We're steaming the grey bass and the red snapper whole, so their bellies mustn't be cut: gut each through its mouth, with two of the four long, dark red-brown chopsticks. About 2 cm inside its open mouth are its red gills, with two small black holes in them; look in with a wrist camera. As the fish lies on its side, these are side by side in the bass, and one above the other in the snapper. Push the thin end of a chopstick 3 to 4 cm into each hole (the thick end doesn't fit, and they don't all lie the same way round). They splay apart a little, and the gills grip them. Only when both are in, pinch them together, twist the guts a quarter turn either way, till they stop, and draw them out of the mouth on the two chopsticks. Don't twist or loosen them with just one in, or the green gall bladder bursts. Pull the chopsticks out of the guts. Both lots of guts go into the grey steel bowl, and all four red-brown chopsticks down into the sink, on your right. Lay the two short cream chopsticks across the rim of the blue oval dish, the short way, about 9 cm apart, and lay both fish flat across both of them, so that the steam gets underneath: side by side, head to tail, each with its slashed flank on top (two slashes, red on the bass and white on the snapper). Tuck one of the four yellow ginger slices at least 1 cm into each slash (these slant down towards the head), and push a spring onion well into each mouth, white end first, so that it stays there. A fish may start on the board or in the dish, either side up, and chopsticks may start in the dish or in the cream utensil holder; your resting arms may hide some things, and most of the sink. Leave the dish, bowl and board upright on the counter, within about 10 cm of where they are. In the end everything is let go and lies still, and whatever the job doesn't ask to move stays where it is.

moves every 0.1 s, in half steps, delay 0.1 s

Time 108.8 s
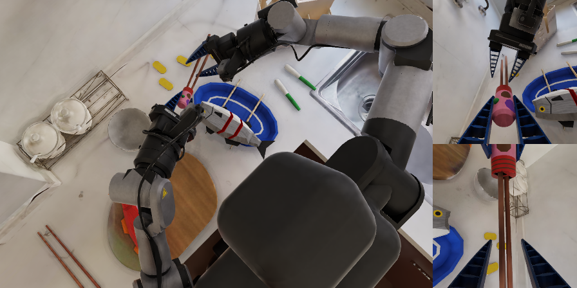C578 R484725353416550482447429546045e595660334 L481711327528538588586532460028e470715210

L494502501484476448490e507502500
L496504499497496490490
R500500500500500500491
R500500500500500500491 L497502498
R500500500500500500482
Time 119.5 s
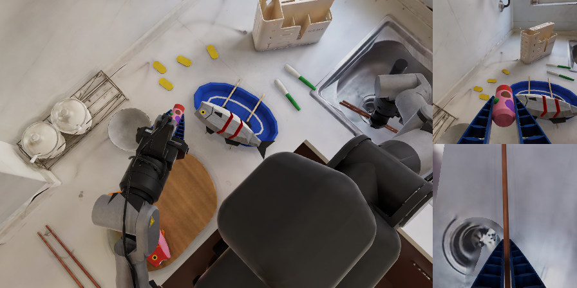C578 R645805336518598489450499414007e618692297 L476706314527537589594508467028e457711197

hold
hold
R498500499500500500522
R498500499500500500522
R501500498500500500516
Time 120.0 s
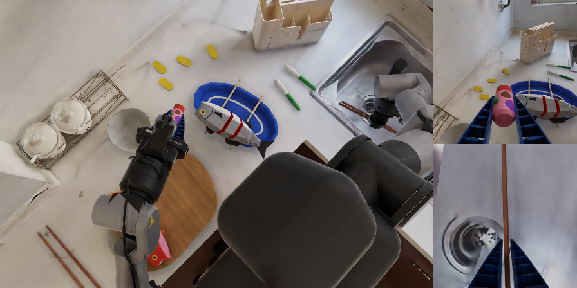C578 R644805337517598489450499413026e618692297 L476706314527537589594508467028e457711197

hold
hold
hold
hold
R501452498
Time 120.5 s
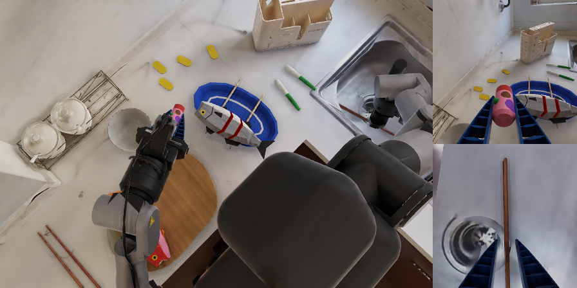C578 R645805336517598489450499413027e620689296 L476706314527537589594508467028e457711197

R501404498
R510380500
R509380494
R507380498
R508382499
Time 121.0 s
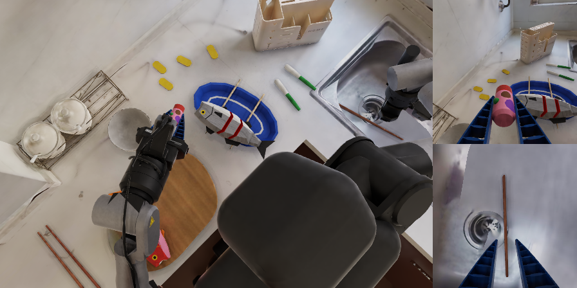C578 R644778337517598489449499414027e632673289 L476706314527537589594508467028e457711197

R507382498
R507382498
R506380499501500498507
R504380501501500498507
R504430501
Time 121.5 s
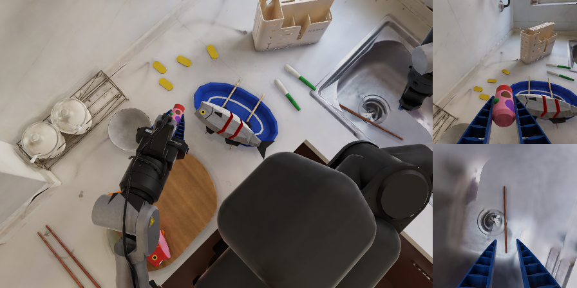C578 R644748336517598489449499414033e638656284 L476706314527537589594508467028e457711197

R504478501
hold
hold
hold
L490510503497496500490e499500502
L463540512488490499490e494496508
